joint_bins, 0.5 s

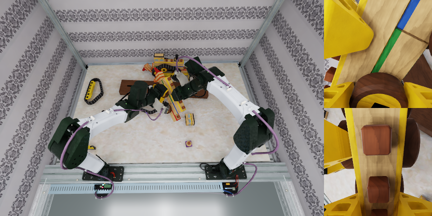R joints 25 99 92 -59 -25 -1, 332 -66 195, 14 54 -83, 57 -73 -38, 31. L joints -33 90 55 11 15 97, 355 -7 191, 56 -73 -39, -24 31 -92, 51. Camera -102 2 848, 49 1 -87, -1 -100 -1

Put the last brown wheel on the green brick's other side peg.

123 125 127 124 131 127 0 128 127 129 124 126 127 177
